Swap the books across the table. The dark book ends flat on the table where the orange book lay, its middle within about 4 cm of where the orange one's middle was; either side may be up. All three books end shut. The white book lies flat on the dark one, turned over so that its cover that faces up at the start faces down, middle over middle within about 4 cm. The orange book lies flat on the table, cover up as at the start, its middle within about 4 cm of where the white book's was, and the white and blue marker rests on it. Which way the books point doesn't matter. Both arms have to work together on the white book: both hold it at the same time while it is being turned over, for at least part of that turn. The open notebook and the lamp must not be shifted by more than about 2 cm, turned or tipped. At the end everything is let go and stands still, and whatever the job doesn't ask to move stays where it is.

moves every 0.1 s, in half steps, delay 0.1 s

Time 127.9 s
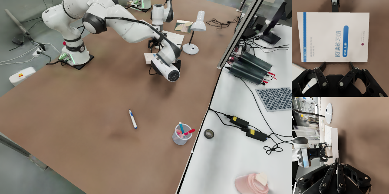C553 R545698482495551586504586449006e453596452 L539712524504592462400501492088e530594651

R501488529529496503510 L502498481493500499500
R502488530529494503500 L502498481493500499500
R502488530529494503506 L501498479491500500500
R501490529527496504500 L502496478491500500500
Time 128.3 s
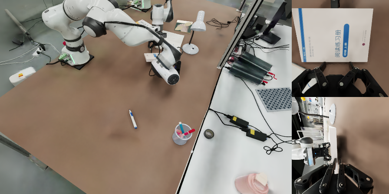C553 R544695483494543590503590457016e453599450 L539712525504592462400501492088e530594651

R503492528527496504500 L502496478491500500500
R502492526525496505500 L502496478491500500500
R502492526525496505500 L502496478491500500500
R502494526525498505500 L502494478491500500500
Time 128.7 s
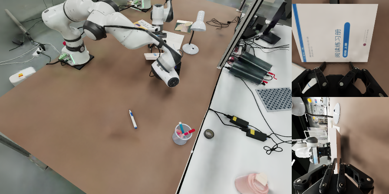C553 R544692485494535593504594465019e453602449 L539712525504593462400501491088e530594651

R503496523525498505500 L502494478491500500500
R503498523523498506500 L502494478491500500500
R502500521523498506500 L501492477490500498500
R503500519522498507500 L501492477490500498500
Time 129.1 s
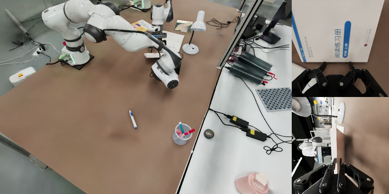C553 R544689487493527596504596473019e453605448 L539712525504593463400501491088e530594651

R503502519522498507500 L501492477490500498500
R502504517522498507500 L501492477490500498500
R504504516522498507500 L501490477490500498500
R503506514520498508500 L501490477490500498500
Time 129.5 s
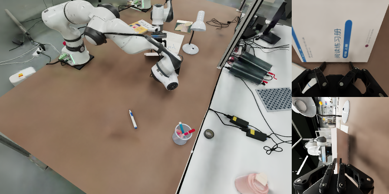C553 R544686489493518598504598482019e454608447 L539712525504593463400501491088e530594651

R504506512520498508500 L501490477490500498500
R504508512518500509500 L501490477490500498500
R503508510518500509500 L501490477490502498500
R504508507519500510500 L501490477490502498500
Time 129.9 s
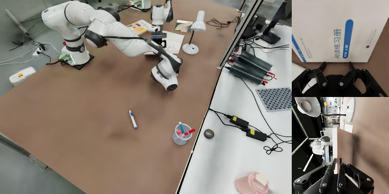C553 R544683492492510599504599491019e454611447 L539712525504593463400500491088e530594651

R504508507519500510500 L501490477490502498500
R503510505518500509500 L501490477490502498500
R504510503518500509500 L501488477490502498500
R503512501516500510500 L501488477490502498500
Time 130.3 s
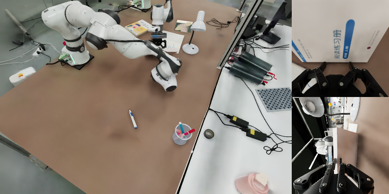C553 R544681495492501600503600499019e454614446 L539712525504593462400500491088e530594651

R504514498514500509500 L501488477490502498500
R503516494511500508500 L501488477490500498500
R503516489505500509500 L502488478490500498500
R504514487500500509500 L501488479490500498500
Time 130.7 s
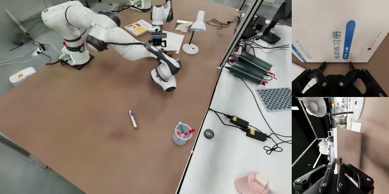C553 R544679497492494599503600506019e454616446 L539712525504593462400500491088e530594651

R503512485497500508500 L502488481490500498500
R503508485495500507500 L502490483491500500500
R502506483489500506511 L502490486493500499500
R502504483485500506511 L501492488493500499500
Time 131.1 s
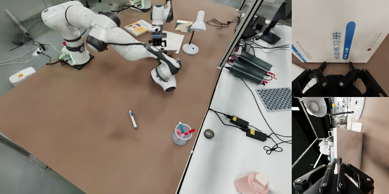C553 R544678497492494599502600507019e454616446 L539712524504592461400500491088e530595651

R502506483476500506520 L500492491495502498500
R496506484467498506510 L499494494
R493512486455498505517 L501496497
R487518484444496504508
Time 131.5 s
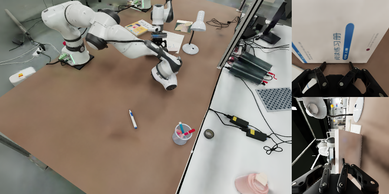C553 R546678497494500600503600500039e454612447 L539711523504591459400500492088e530595651

R483522484438496503515
R479526481435496504508
R478528480437498504505
R477532478437498504500
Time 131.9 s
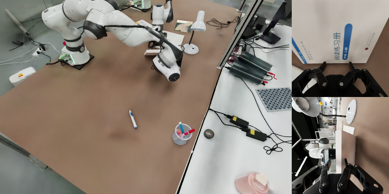C553 R547679498494524597505597476055e453598450 L539711522503591459400500492088e530595650

R477532473443498503491
R478532471448498504493 L500500504
R479528468460498505478 L500500513
R482526464468500508484 L499498523
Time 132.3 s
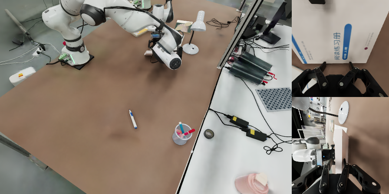C553 R546682499495547588507588454046e451586456 L539711522503591458400500492088e530595651

R485524463477500507470 L498488530
R489522461481500507484 L497478538
R491520460486500507471 L499460541
R490512467488498506473 L501448542
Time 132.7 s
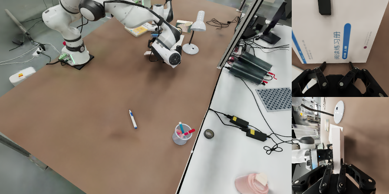C553 R545685497495554584507584446026e450582458 L538710523503590457400500493088e530593651

R494504471489498506475 L502442539
R500500473491498505476 L504452534
R500498470491500505476 L502460535
R502498470491500505476 L502468535
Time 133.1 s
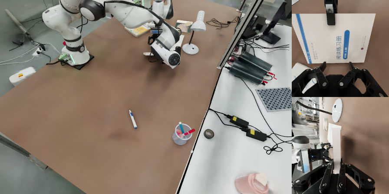C553 R544687497494555583506583445024e450582459 L538704525503590457400500493088e529588653

R501498468491500505490 L501472533
R501498468491500505490 L500472531
R503496471493500504490 L502472530
R504494478495500503490 L500470531
